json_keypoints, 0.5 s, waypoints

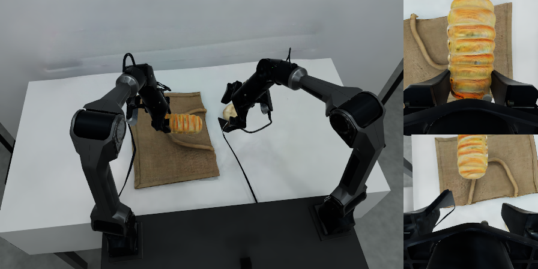R 304 -31 230, 6 48 -88, 100 -9 2, 99. L 325 156 190, 0 -24 -97, -100 7 -1, 54. Camera -314 111 1070, 55 -6 -83, -10 -99 0
{"right": {"points": [296.7, -88.4, 335.1, 244.7, -25.9, 228.6, 363.6, -36.3, 231.4]}, "left": {"points": [325.6, 185.4, 306.3, 288.2, 159.0, 189.3, 362.2, 153.9, 190.3]}}

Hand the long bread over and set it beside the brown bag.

{"right": {"points": [293.4, -101.8, 336.8, 239.3, -40.2, 230.7, 358.7, -49.8, 231.8]}, "left": {"points": [320.5, 273.6, 298.9, 296.8, 240.8, 183.1, 347.3, 242.0, 183.5]}}
